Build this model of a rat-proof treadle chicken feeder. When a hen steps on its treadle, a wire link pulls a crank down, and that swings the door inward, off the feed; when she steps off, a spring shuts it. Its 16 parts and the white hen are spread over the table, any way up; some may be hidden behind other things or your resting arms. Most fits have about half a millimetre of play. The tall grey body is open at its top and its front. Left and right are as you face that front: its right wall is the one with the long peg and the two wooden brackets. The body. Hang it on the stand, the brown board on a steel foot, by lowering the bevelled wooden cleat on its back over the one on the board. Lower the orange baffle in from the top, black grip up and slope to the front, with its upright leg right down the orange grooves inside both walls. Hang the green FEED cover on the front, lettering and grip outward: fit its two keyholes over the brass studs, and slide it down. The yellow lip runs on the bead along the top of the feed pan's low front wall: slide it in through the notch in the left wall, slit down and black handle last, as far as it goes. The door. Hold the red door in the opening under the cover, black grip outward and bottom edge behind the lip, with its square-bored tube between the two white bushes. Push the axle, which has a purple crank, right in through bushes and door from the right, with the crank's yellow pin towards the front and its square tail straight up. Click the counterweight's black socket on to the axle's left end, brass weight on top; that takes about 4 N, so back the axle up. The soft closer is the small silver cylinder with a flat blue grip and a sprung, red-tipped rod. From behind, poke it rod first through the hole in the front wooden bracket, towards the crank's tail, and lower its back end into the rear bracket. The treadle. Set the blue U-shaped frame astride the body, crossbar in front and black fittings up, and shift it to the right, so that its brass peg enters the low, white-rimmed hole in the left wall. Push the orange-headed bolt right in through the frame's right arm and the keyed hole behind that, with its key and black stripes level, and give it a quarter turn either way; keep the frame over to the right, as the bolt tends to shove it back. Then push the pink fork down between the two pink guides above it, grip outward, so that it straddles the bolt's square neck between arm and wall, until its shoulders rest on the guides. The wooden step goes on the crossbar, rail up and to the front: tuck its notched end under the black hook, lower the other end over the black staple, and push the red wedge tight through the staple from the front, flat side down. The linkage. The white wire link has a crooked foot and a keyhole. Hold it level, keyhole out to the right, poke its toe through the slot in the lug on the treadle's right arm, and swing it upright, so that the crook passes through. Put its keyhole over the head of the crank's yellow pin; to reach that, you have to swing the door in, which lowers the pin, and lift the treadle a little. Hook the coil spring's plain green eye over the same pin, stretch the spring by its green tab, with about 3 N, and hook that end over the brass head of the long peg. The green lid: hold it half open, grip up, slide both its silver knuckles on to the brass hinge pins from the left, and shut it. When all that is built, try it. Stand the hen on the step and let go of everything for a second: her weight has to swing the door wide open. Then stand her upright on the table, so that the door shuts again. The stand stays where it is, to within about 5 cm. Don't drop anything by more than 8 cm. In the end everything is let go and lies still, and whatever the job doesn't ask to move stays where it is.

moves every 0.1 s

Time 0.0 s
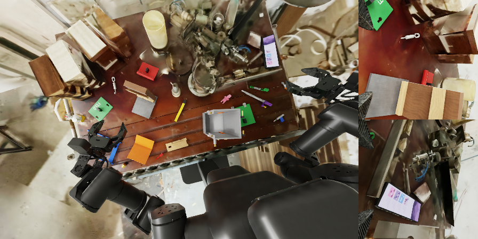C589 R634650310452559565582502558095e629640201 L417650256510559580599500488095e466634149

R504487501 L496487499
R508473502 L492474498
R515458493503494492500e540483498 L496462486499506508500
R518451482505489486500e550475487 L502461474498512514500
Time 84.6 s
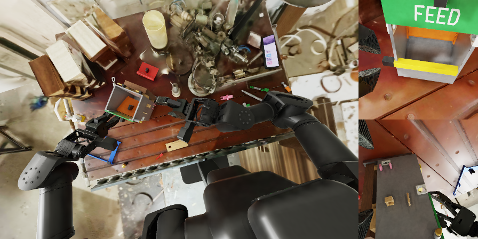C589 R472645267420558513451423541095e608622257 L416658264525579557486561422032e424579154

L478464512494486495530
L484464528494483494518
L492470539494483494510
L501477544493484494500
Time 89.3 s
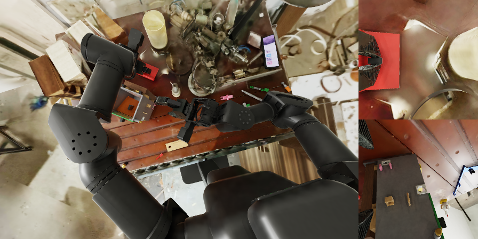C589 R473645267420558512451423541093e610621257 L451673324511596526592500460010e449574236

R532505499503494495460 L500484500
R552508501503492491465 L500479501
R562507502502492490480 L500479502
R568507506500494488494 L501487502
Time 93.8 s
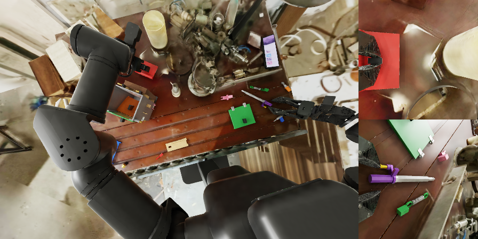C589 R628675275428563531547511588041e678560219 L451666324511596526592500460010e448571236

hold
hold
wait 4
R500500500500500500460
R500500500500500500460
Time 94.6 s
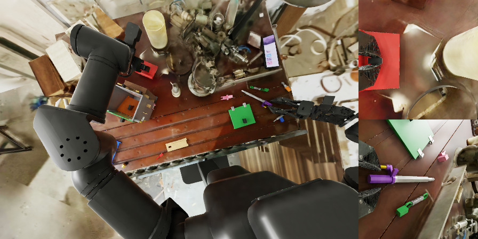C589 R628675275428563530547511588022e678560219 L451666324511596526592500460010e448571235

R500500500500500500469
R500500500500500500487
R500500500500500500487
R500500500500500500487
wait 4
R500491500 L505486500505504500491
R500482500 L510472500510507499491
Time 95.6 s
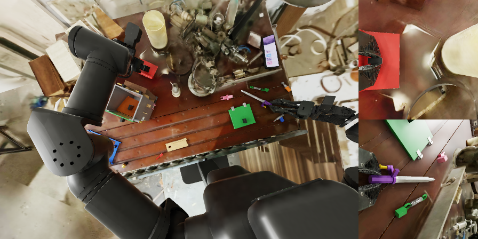C589 R628673275428563530546511588014e678560219 L452663324511595530590503458010e444569232

R483474496500504508490 L513461500513509499491
R464473490500508517490 L513460499514509501491
R448480480497509523490 L509458498516510503491
R443487475495509525490 L506457498517510505491
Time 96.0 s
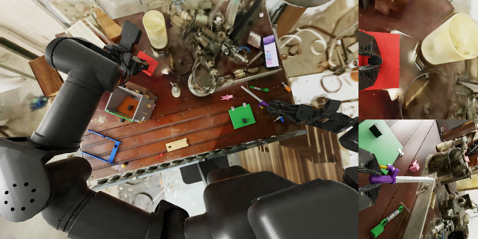C589 R612662271419544538551524583014e678561218 L455647324513587547584516448010e433565218

R440488474493507526490 L502455496518511507491
R440489473491506526490 L502453494519512508491
R440488474490504524490 L497452491521512511491
R440488474489502523490 L494452488521512513491
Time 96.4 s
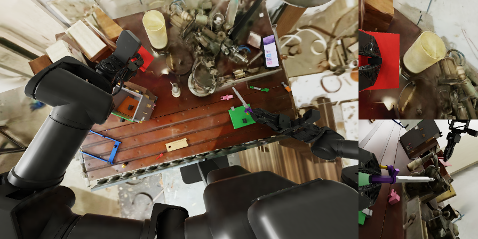C589 R588657262411518541545550574014e678575222 L453627322510572568570544443010e424563200

R439486476488500520490 L493454484521512515491
R439487476487498518490 L492455482521512516491
R440487478487496515490 L492462479519511516491
R439487479488494512490 L491465478518510516491
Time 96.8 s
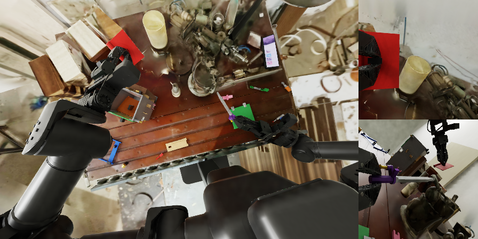C589 R564653252407505536528571564014e675588225 L448609315508551586546575452010e420567179

R438486483489492509490 L492470477516509516491
R438485485490491506490e490524504 L491473476515508517491
R438484487492490503490e490522505 L490476473515509518491
R439486486492490500490 L488478471515509519491
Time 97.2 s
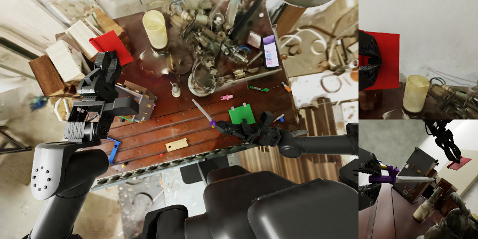C589 R539649245403506522517581555014e670597228 L444596305508531595516593468010e422574159

R437487486494488496490 L485484467515508521491
R436484489497487494490 L486486465514508522491
R437483492501487490490 L485490463513508523491
R438483492504486487490 L481491462513507524491
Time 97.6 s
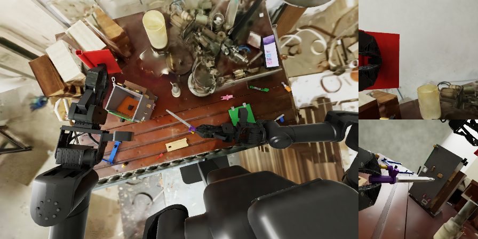C589 R515648238403523503521581554014e659606239 L439589291514515598478597488010e430580141

R445482493507487486490e456522538 L479498461511507525491
R451482494510487485490e449518540 L479501461509507526491
R465485495509491488490 L478507461507506526491
R476487498508494492490 L477510462506505526491
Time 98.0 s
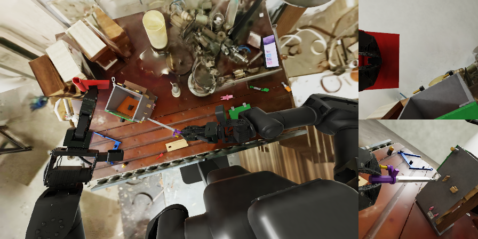C589 R499645235410544493529569566014e643612252 L432591275520509598442581504010e438582129

R489495498504497496490 L478516464503505525491
R495495500 L478518466501505524491
L479523467499505524491
L479526468498505525491
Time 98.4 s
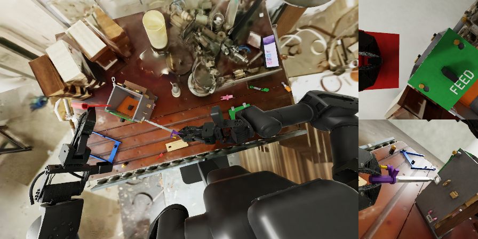C589 R497643235411545492529567568014e639612255 L424600261523517596416554511010e444582122

L480532469495505525491
L481536470493505524491
L487543472489507524491
L492549474487508524491
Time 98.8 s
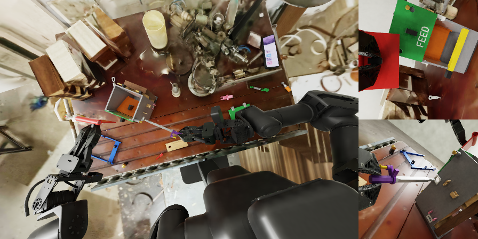C589 R497643235411545492529567568014e639612255 L417617248521539590403521514010e447580119

L507554482485511522491
L520559488483512519491
L536556498484514514491
L546553504485514509491
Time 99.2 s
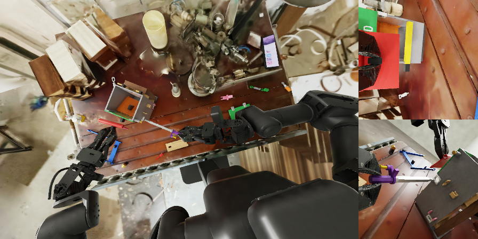C589 R497643235411545493529567568014e639612255 L424640245521563575404500527010e444575121

L542541506489512505491
L534529505492509502491
L518515503496504500491
L509505501
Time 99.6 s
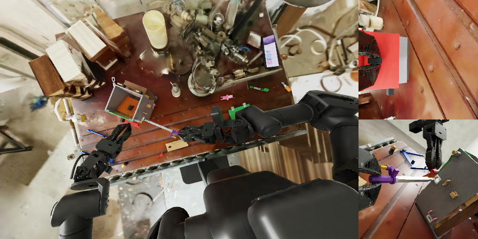C589 R497643235411545493529567568014e639612255 L434649247526570566407500537010e439574127

L502501500
hold
hold
L502500500
L502500500
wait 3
L502500502
L503500504
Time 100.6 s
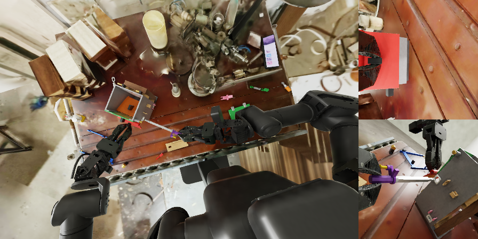C589 R497643235411545493529567568014e639612255 L435650247526570566407500537010e438574127

L503500505
L503500505
L503499506
L503499504
